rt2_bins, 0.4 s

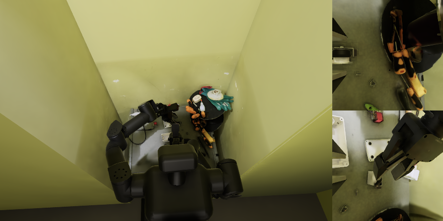R 392 -25 76, 72 -1 -69, -1 -100 0, 27. L 506 -39 66, -6 -61 -79, -99 11 0, 47. Camera -171 35 1303, 53 -1 -85, -5 -100 -2

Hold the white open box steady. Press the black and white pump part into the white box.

0 132 128 119 128 128 128 194 127 121 120 128 128 128 144
